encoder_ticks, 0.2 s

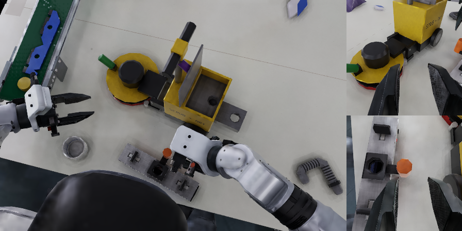R joints -38 -54 46 -35 39 52 25, 200 -21 90, 11 66 -75, 99 -17 0, 30. L joints 1 64 -15 14 -52 -24 -60, 241 185 128, 48 -84 -26, -87 -50 1, 30. Camera 83 -36 761, 27 7 -96, 24 -97 0
1615,1428,2569,1652,2487,2634,2329,30,2059,2774,1872,2206,1454,1777,1368,30

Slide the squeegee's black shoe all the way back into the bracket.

1663,1489,2569,1624,2494,2692,2216,29,2059,2774,1872,2206,1454,1777,1368,30
